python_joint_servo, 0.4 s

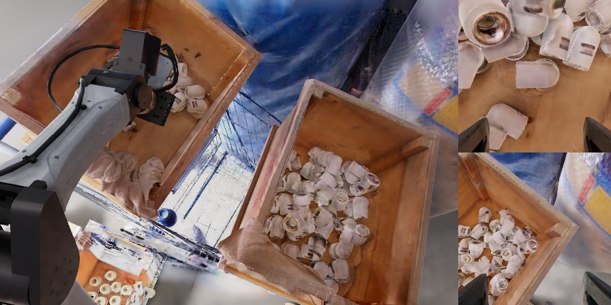R joints 49 76 88 -67 22 27, 252 -203 289, 62 15 -77, 26 -97 1, 69. L joints -11 107 82 -36 -14 13, 456 349 112, 51 14 -85, -27 -91 -31, 69. Camera 62 178 704, 42 -1 -91, -1 -100 1
right.servo_j([0.851, 1.323, 1.531, -1.176, 0.376, 0.471])
right.gripper.move(0.069)
left.servo_j([-0.200, 1.862, 1.424, -0.631, -0.241, 0.233])
left.gripper.move(0.069)

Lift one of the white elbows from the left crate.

right.servo_j([0.873, 1.358, 1.587, -1.213, 0.389, 0.498])
right.gripper.move(0.068)
left.servo_j([-0.198, 1.926, 1.418, -0.560, -0.261, 0.269])
left.gripper.move(0.068)
